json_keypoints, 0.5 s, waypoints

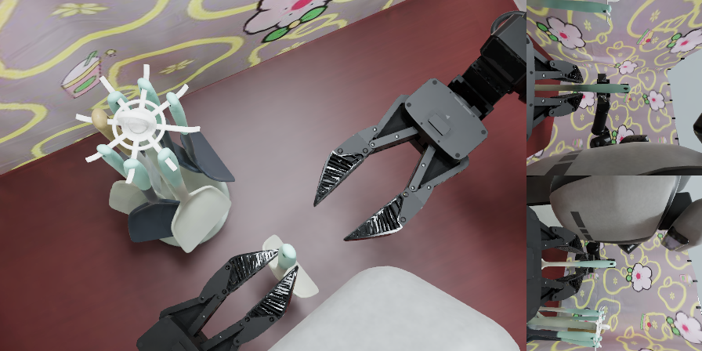R 234 -90 385, -28 96 0, 96 28 0, 41. L 215 -23 345, 28 -94 19, -96 -28 0, 19. Camera 175 15 1017, 19 -9 -98, -42 -91 0
{"right": {"points": [267.5, -205.6, 385.0, 204.5, -99.0, 384.8, 262.6, -81.9, 384.6]}, "left": {"points": [181.4, 89.8, 322.4, 196.3, -28.7, 344.8, 233.4, -17.7, 344.7]}}

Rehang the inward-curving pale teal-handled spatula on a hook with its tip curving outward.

{"right": {"points": [249.4, -147.9, 384.2, 186.3, -41.3, 383.6, 245.2, -24.2, 383.7]}, "left": {"points": [181.4, 87.7, 322.0, 204.3, -28.3, 344.8, 223.5, -22.7, 344.8]}}
